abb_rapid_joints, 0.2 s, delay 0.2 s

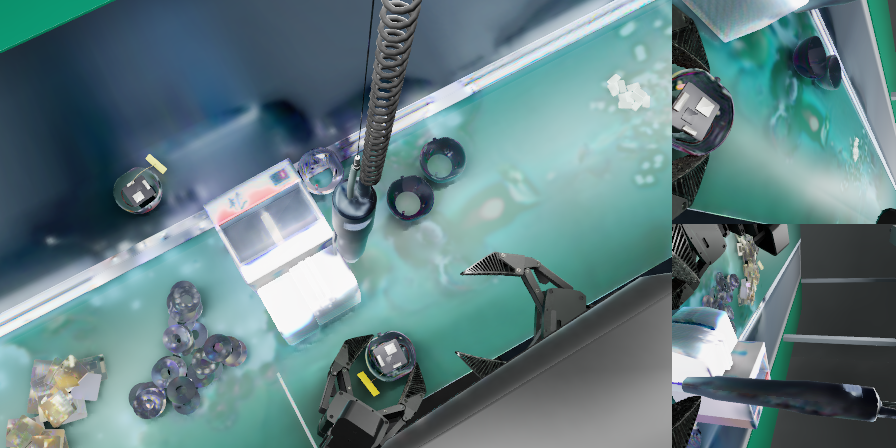R joints 41 -26 11 -86 -7 -52 34, 169 -102 172, 57 81 -9, 82 -57 5, 95. L joints 26 27 -38 -92 -8 -9 -11, 157 -41 23, 42 -76 -49, -87 -49 1, 71. Camera 168 50 948, 20 -11 -97, -48 -88 0
T_ROB_R: MoveAbsJ [41.5,-25.7,11.4,-86.1,-7.3,-52.3,34.4], vmax, fine, tool0;
T_ROB_R: g_MoveTo 94.6;
T_ROB_L: MoveAbsJ [26.2,26.7,-38.4,-91.6,-8.4,-9.3,-10.8], vmax, fine, tool0;
T_ROB_L: g_MoveTo 71.1;

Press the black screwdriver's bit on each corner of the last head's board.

T_ROB_R: MoveAbsJ [32.2,-26.6,5.5,-96.5,-4.9,-28.7,49.9], vmax, fine, tool0;
T_ROB_L: MoveAbsJ [26.1,26.5,-38.4,-91.4,-8.6,-8.7,-10.6], vmax, fine, tool0;
T_ROB_L: g_MoveTo 47.5;
